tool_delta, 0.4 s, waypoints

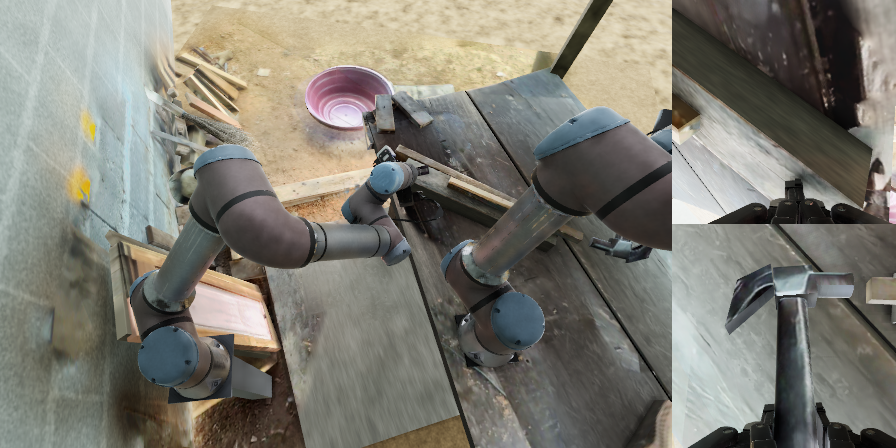R 821 857 536, 12 99 -7, -89 14 43, 35. L 229 936 688, 40 71 58, -89 45 8, 0. Camera 1019, -2 88 47, 100 2 0

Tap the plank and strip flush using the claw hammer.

R504493499500500500466 L501502502499501500500
